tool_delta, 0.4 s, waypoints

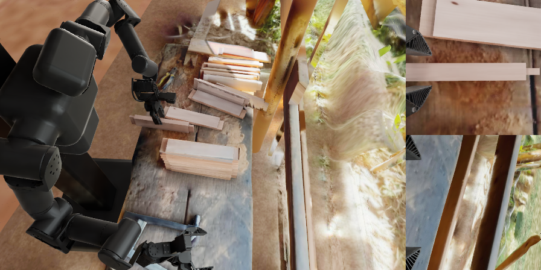R 35 996 131, 81 57 14, 19 -3 -98, 108. L -215 1085 765, 16 99 -3, -16 0 -99, 43. Camera 1156, 0 85 53, 100 0 0

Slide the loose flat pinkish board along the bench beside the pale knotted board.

L521468458499502506501
